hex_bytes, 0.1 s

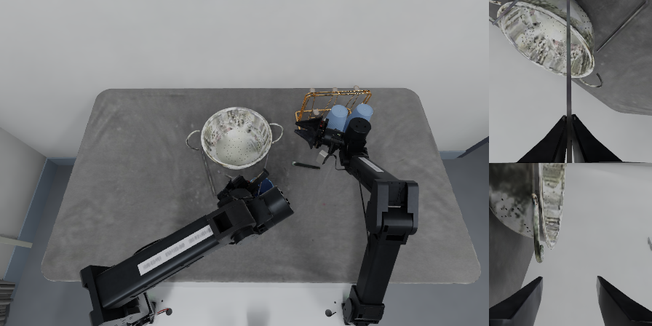R 176 719 480, -92 6 40, -8 -100 -2, 43. L -33 595 241, -19 62 76, -74 42 -53, 3. Camera 870, -1 90 44, 100 1 0

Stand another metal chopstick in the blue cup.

80080080080080080092C86D80E854800800800FFF
